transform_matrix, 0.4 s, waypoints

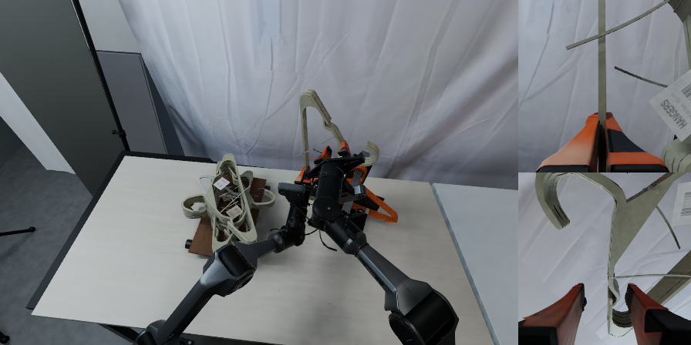R 471 -133 420, 98 -22 1, 17 72 -67, 45. L 533 -76 255, 92 -18 35, -28 -93 25, 5. Camera -95 46 946, 66 4 -75, 9 -100 2
right matrix: -0.140 0.171 0.975 0.471 -0.654 0.724 -0.221 -0.133 -0.744 -0.669 0.010 0.420; gripper: 0.045
left matrix: -0.277 -0.276 0.920 0.533 0.326 -0.928 -0.180 -0.076 0.904 0.250 0.348 0.255; gripper: 0.005

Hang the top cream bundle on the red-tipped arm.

right matrix: -0.139 0.170 0.975 0.471 -0.654 0.724 -0.220 -0.132 -0.744 -0.668 0.011 0.420; gripper: 0.044
left matrix: -0.296 -0.281 0.913 0.530 0.343 -0.923 -0.173 -0.077 0.892 0.262 0.369 0.269; gripper: 0.000
